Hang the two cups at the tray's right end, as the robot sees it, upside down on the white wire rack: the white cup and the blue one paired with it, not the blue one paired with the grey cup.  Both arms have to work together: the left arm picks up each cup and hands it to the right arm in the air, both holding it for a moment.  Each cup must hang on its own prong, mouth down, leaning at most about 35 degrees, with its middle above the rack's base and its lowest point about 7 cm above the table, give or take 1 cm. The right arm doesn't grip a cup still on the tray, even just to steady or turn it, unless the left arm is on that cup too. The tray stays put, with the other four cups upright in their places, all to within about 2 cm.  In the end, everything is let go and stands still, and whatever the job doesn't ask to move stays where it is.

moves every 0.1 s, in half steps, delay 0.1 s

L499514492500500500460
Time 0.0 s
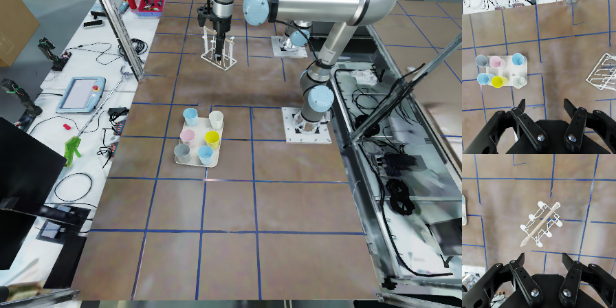C562 R496649568505600492495508600084 L490644453493600497510504599084

L498530486499498498460
L497570464497496497460
L495608448494494496490
L494648426493492494469
L493676414491490495484
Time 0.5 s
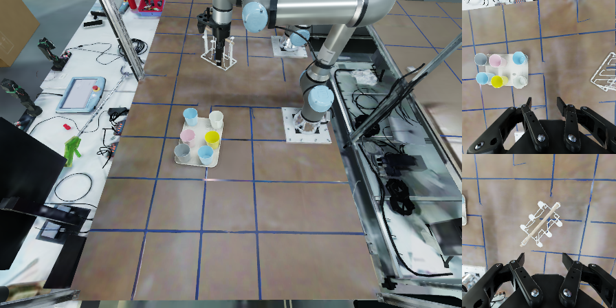C562 R496649568505600492495508600084 L490653449494600496508505600044

L493694403491488493500
L493706398491488493500
L494700400491488493500
L495692404491488493500
L496658421493490494500
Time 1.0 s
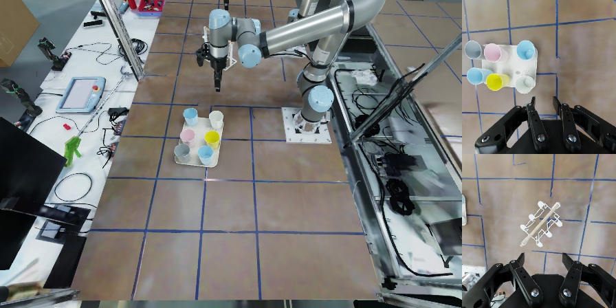C562 R496649568505600492495508600084 L488682435498600491502510600041

L499626437494492496500
L499582459497496497500
L500550476
L501526487
L501514493
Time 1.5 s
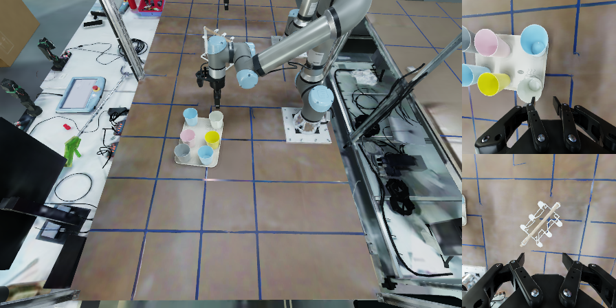C562 R496649568505600492495508600084 L488697427500599488499512599041

L500508496
L501504497
hold
hold
hold
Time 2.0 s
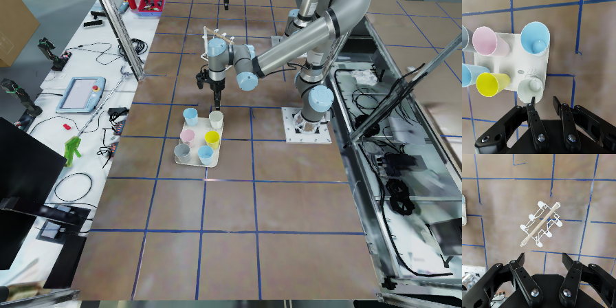C562 R496649568505600492495508600084 L488698427500599488500512599041

hold
L498504501
L497512499
L497532497
L495550493
L495564489
L494572487
L495564489500498500460
L496554491500498500460
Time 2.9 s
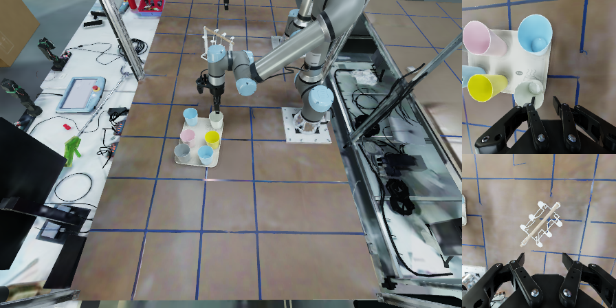C562 R496649568505600492495508600084 L487705425500599488499512599041

L498536495500500500460
L498522496
L499512498500500500469
L500506500500500500484
L500504500
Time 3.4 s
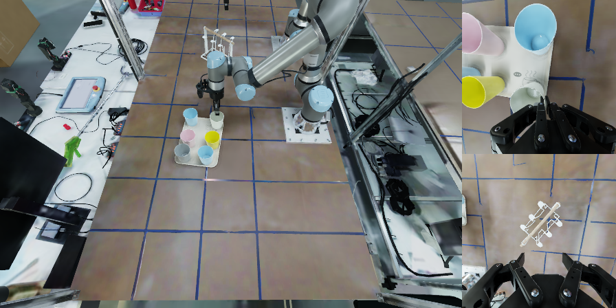C562 R496649568505600492495508600084 L487710425500599488499512599004

hold
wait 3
R497500493497494503500 L503490501
R494500485492488508500 L503478501
R486498463482474519500 L501446506502500499496
R480496445475460528500 L500414511504500500496
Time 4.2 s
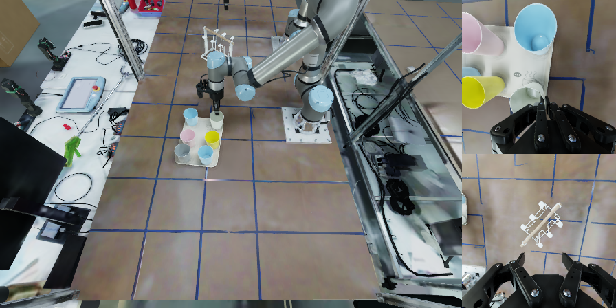C562 R495650567504599490492510599084 L487710425501599488499512599004

R472496421463444540500 L492384536516500502496
R465494404455430548500 L490364561529500501496
R461492390450422555500 L487356600546500502496
R459492385445416559500 L482354630560500502496
R459490381444414562500 L480354655571500502496
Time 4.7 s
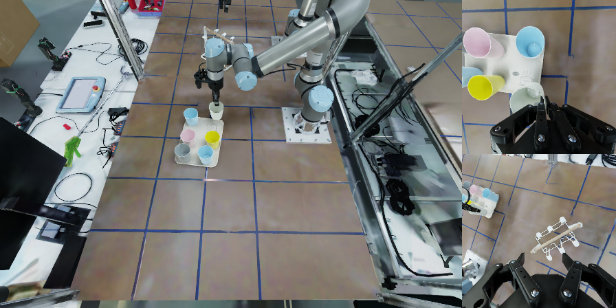C562 R491649556490595471461524589084 L486695431501600499499501600004

R459488381445412563500 L480356670577500501496
R461488380443412564500 L479356677581500502496
R461490380443412564500 L479354682581498502496
R461490380442412562500 L477354682583498501496
R461490380442412562500 L477354682583498501496
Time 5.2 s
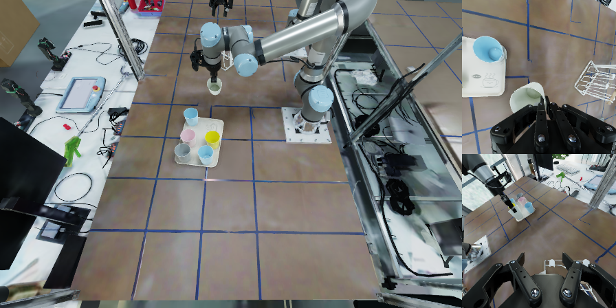C562 R485648537484577438419526553084 L483674457500593538499462593004

R463490390447418558500 L477352682584500503496
R464488398450426555500 L478354684584500503496
R473490418458440544500 L479364673580500502496
R478492435467454534500 L481372661574500500496
R486494458479470522500 L486396628559500500496
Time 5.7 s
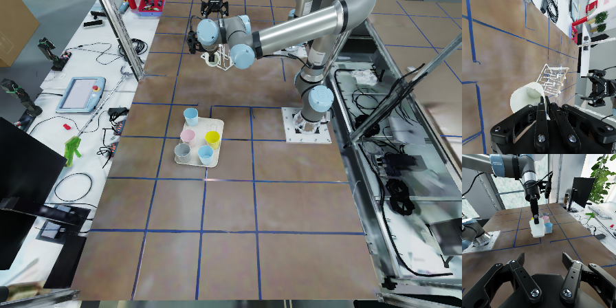C562 R480647521496553416401508510084 L480654484499568573499427568004

R491496474487482515500 L489416601546500500496
R494498487492492508500 L493444564530500500496
R497498493497496503500 L495464539518500501496
R498498496 L499478522509500500496
L498488512
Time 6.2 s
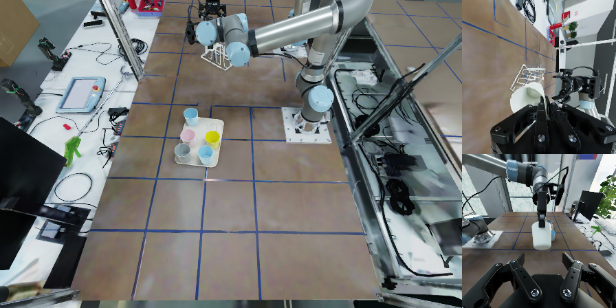C562 R478646517501547412400500500084 L478643498499550587499413550004

L499492507
L500494504
L499494503
L501496502
hold
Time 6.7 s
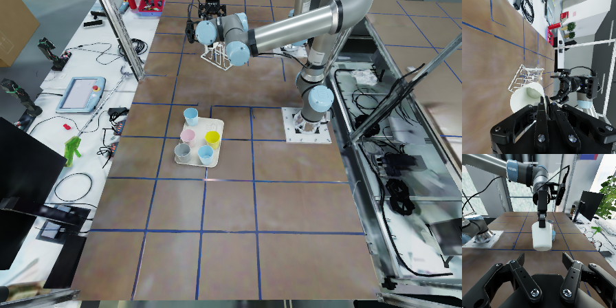C562 R478646517501547412400500499084 L478642499499549587499413548004

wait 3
R500506491
R501510482
R499522457
R500534435
R499544418
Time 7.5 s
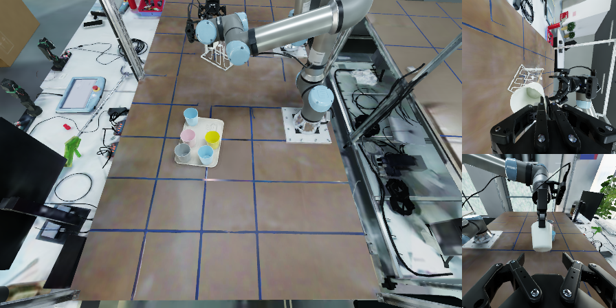C562 R478647514501547412400500499084 L478641499499549587499413549004

R499548407500498500500
R501544417
R500538430
R501526452501498502460
R502518471500500500460
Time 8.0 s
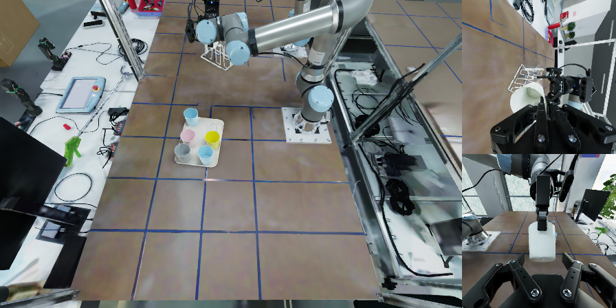C562 R478653502501547412400500499084 L478641499499549587499413549004

R502510484500500500460
R500506491
R500504496500500500460
R501504497500500500460
R502504499500500500460
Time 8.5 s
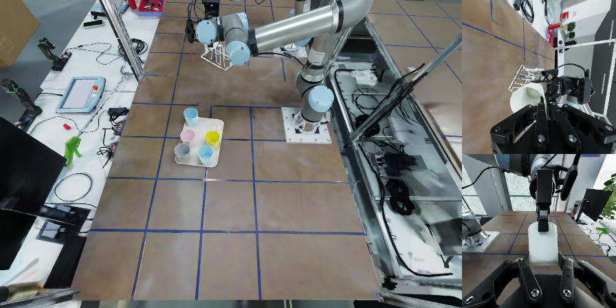C562 R478654500501547412400500499062 L478642498499549587499413549004

R502504499500500500460
hold
hold
hold
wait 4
L502498504502500499538
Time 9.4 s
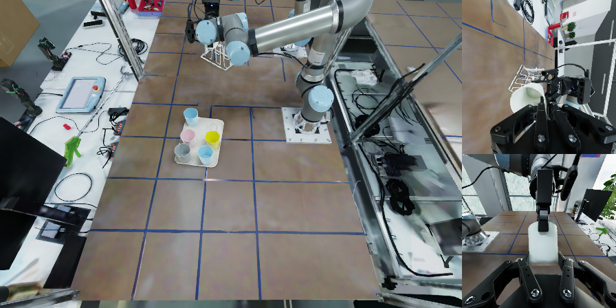C562 R478654500501547412400500499062 L478642498499549587499413549004

L501498502502500499538
L500496500502500499538
L501496497502500499538
R501502502502500499490 L499488478500500500528
R499502503504500498490 L499480459498500501514
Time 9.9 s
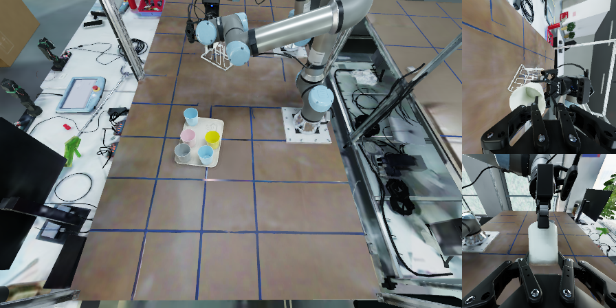C562 R478654500501547412400500499062 L478642498499548588499412548035

R495500519517504495490 L492486427489500500500
R491498534531506491490 L485498400480500500500
R482494564554512483490 L471536379463500501500
R476490589575516476490 L461570366448502501500
R471490613592522471490 L449608359433502501500
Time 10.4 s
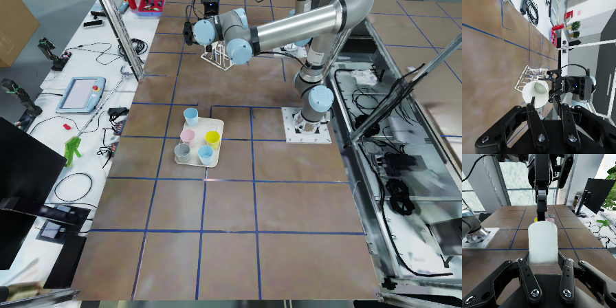C562 R476656505501560420400505502062 L476643485499557582499418557042

R469490629606524467490 L441632355424502500500
R469492640611526465490 L436646353417500499500
R468494647615528463490 L433654350415500500500
R467500650617528462490 L433656352413500501500
R467502650619528463490 L431658351413500501500
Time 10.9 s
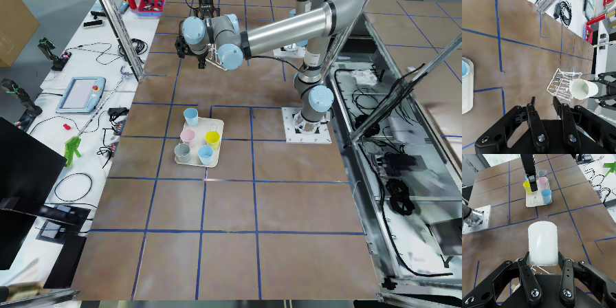C562 R472656522507591459403517520062 L469661465500583556500444583042

R467506650619528463490 L432658353413500501500
R466510648619526463490 L432658353413500501500
R466514648619526463490 L436646362418500501500
R465518646619526463490 L440636371422500501500
R468518636613524464490 L451608397437500501500
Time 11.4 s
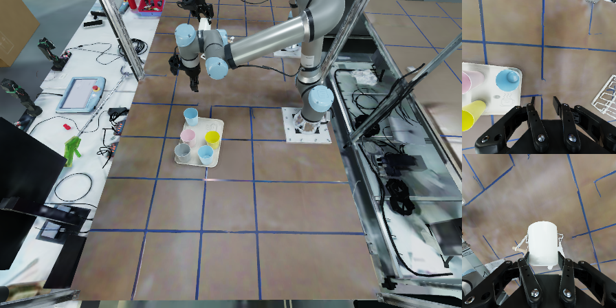C562 R467658545526595517412516545062 L459686443500599514500486599042

R470520627606522467490 L460584419450500500500
R474516601585518474490 L473556448468500501500
R480514579566512480490 L485534470480500500500
R485508550543508488490 L489518485489500500500
R491506530525504493490 L493508494
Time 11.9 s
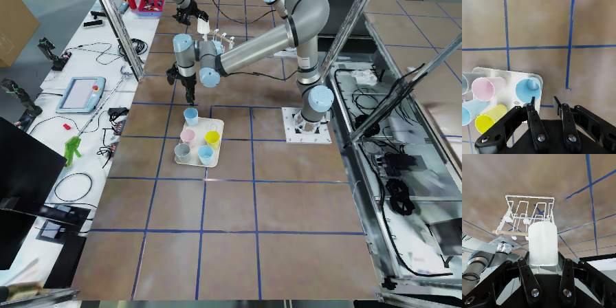C562 R463661562544570556420503559062 L454697432500599490500510599042

R496502515514502496490 L496504500
R499502507505502498490
R499500503
hold
hold
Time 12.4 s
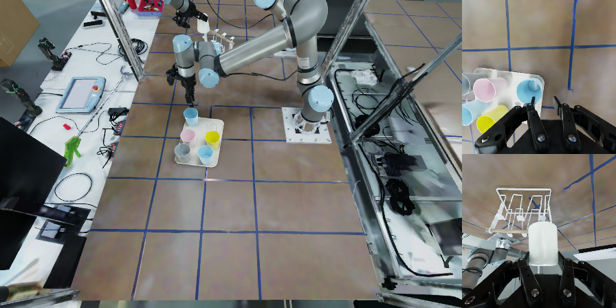C562 R462662565546564561420500561062 L453698431500599488500512599042

hold
hold
hold
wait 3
R497514499 L501510497
R496528495502498499490 L499522494
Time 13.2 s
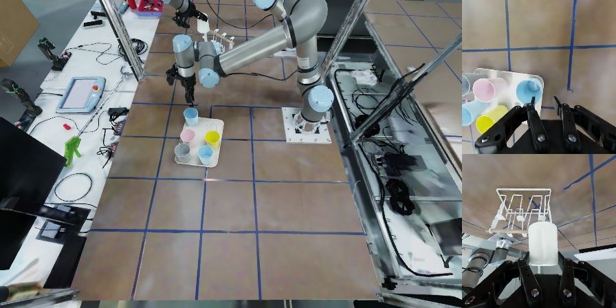C562 R462662565547565560421500561062 L453698431500599488500512599042

R497568497 L498548490
R497604499 L497574484
R503630501 L497576484500498500460
R506638504 L498572486500498500460
R510628509 L500552489500498500460
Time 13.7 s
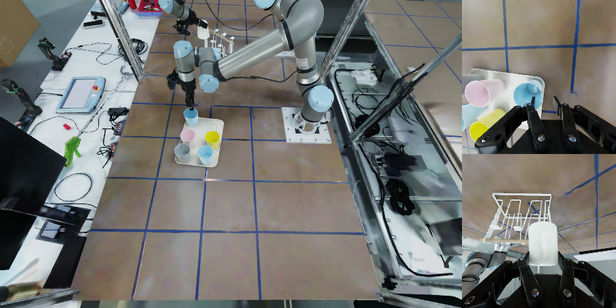C562 R461673565547564561420501561062 L453705430500599488500512599042

R512614512 L499534494
R510588513 L500520496500500500469
R509566511 L500512496500500500484
R506540508500500500514 L501508497
R504522505500500500509 L502508499
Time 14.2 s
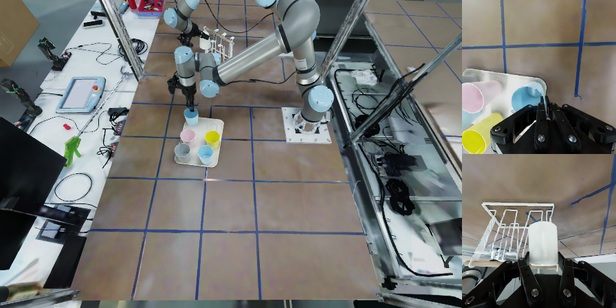C562 R463690566547564561420500560062 L452710429500599488499512599004

R502510504500500500509 L502506499
R501504502501500502509 L502506499
R500500500501500502509 L502506499
L503506501
L503506501
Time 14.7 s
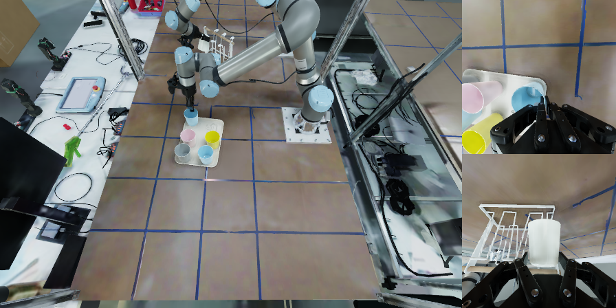C562 R463692567547564561420500560071 L452710429499599488499512599003

L503506501
L503506501
L502506499
L502506499
L502506499
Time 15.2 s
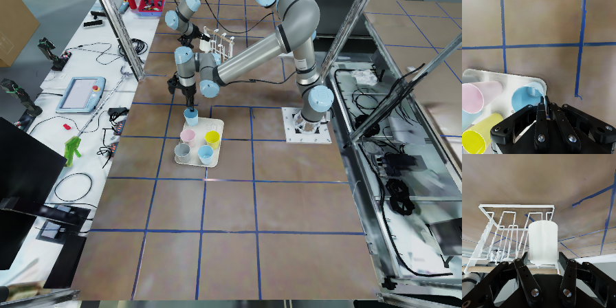C562 R463692567546564561420500560071 L452710429499599488499512599003

L503506501
L503506501
L503506501
R495494493 L503494501
R490486487 L502482499
R481468476492498501500 L504452505504500498496
R476454465486496504500 L507422510506500499496
R475432458465492511513 L512388532518500501496
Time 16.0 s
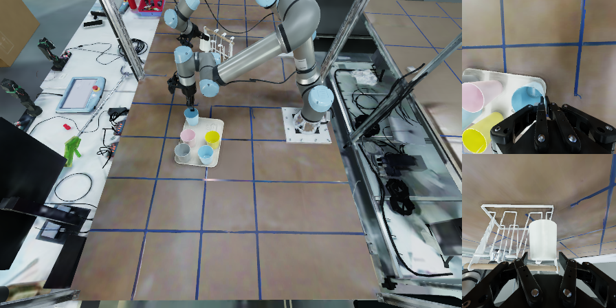C562 R462689565546565561420500560071 L453708429500599489499511599003

R477414458448488516513 L521368552527500501496
R486400458427482523513 L534360588544500501496
R496392460410480528513 L545358618557500501496
R505394456401476532500 L553360643570498500496
R512396451395476535500 L558360658577498501496
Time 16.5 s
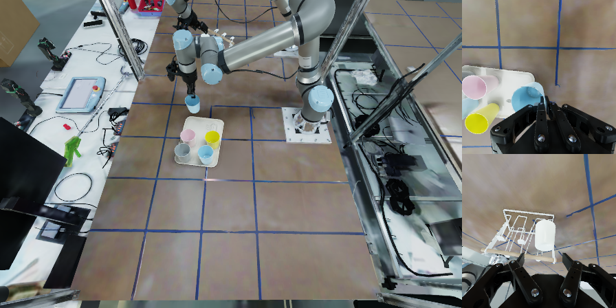C562 R459675558535586537416511552084 L457688441500600509499491600003

R520402441392474538500 L561360665581498500496
R526406434390474539500 L563360669583500501496
R532412423390474539500 L565362670583500501496
R537416414390474539500 L565362670583500501496
R543422403390474539500 L565362668583500501496
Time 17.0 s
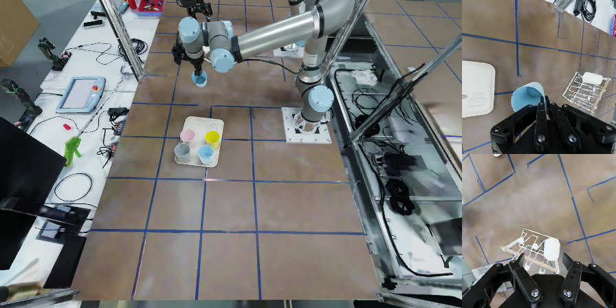C562 R463661548515598486407519532084 L466667467500587550499450587003

R548426394390474539500 L565362668583500501496
R554434385390476539500 L560370657579500501496
R558438377388476538500 L557378645574500500496
R560448378395478535500 L545402618559500500496
R559454380401480534500 L536422591548500499496
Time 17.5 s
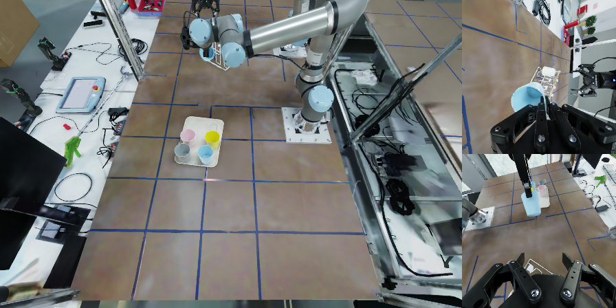C562 R470652533504580440402513511084 L474650489500562579499421562003

R551464401421484528500 L524450559530500500496
R541474423438488523500 L516470537517500499496
R529482450458492514500 L511484519509500500496
R518490470475496509500 L507492510
R509496485486498504500 L504496505
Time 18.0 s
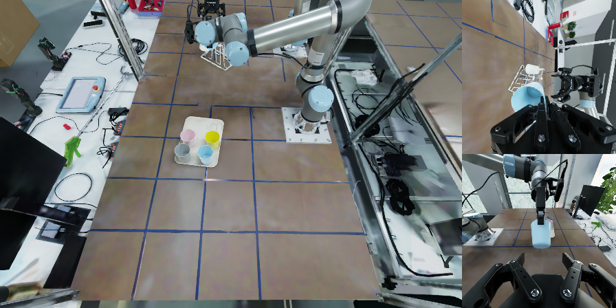C562 R477646518501549413400501499084 L478642498499548588499412548003

R504500494495498502500 L503498503
hold
hold
hold
hold
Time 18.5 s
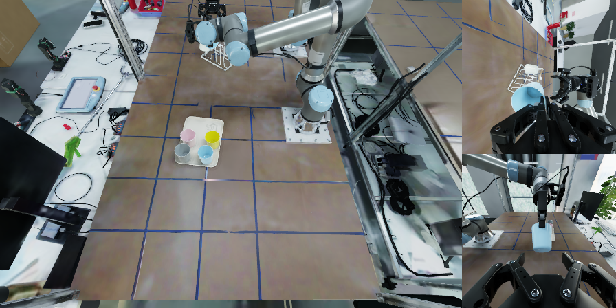C562 R478646517501547412400500499084 L478642499499548588499412548003

hold
R500508491
R499512483
R499524459
R501534436
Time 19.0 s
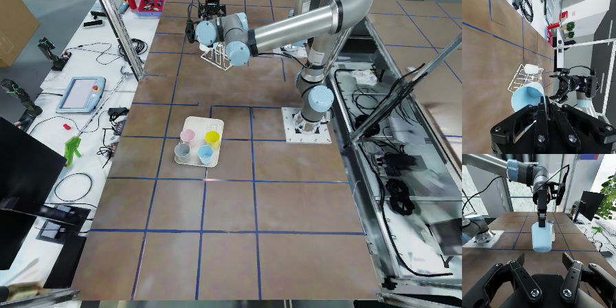C562 R478647516501547412400500499084 L478642499499548588499412548003

R500542419
R501548408
R502542419
R502536429
R502524454502502499460
